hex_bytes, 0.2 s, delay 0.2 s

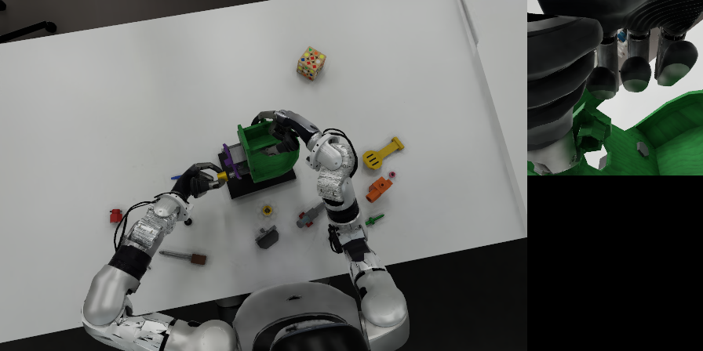R -5 647 235, -81 54 -23, 28 1 -96, 49, tips -11 -70 135, -12 -133 134, 2 -77 89, 16 -82 84, 33 -86 75. L -94 741 179, 97 20 16, -25 57 78, 21, tips -4 79 133, -6 113 132, 3 80 84, 18 83 80, 32 84 73. Camera 864, 0 97 24, 100 0 0

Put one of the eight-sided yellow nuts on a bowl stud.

8008008008008008009A78008008008008008008008008008008008008008008008007FD8107E17EA8A7F11800800800800800800800800800800800800800800800
